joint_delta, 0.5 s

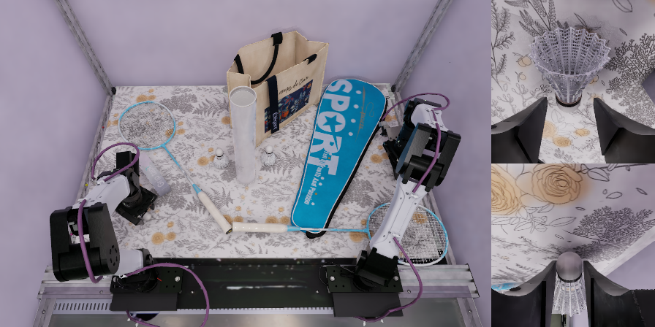R joints -24 137 109 -71 5 -35, 343 -497 17, -18 -3 -98, 19 -98 0, 30. L joints 9 78 36 -40 -12 -50, 198 343 26, 11 22 -97, 86 -51 -2, 50. Camera -178 9 961, 51 1 -86, 0 -100 -2

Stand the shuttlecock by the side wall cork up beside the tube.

R545373414514533516470 L467460598360493593501
